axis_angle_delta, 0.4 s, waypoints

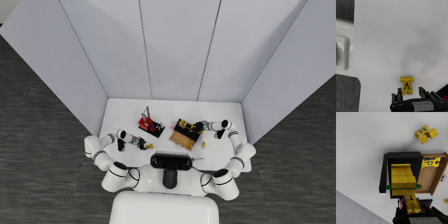R 452 -153 151, 28 56 -78, -89 45 1, 36. L 319 206 59, 11 -38 -92, 96 29 0, 44. Camera -151 -2 1458, 48 3 -88, 7 -100 0

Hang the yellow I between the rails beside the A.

right position: 1.2 2.4 0.0; rotation: 0.52 -0.43 0.73 0.2; gripper: 2.4
left position: 0.0 0.0 0.0; gripper: 4.6
